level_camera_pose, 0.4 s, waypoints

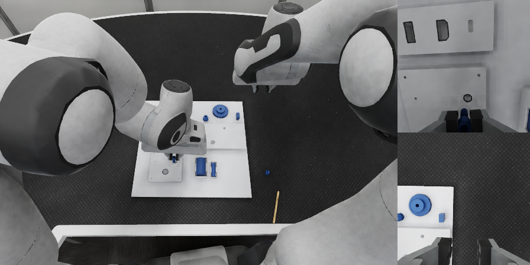R 208 638 547, 0 100 0, 100 0 -1, 25. L -78 755 358, -9 97 -23, 100 9 -2, 11. Camera 809, 0 86 51, 100 0 0
R552659387500600500600500499025 L480689340491597477600509498011

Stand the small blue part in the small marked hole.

R552660387500600499600500499026 L481691341491597478600509498000
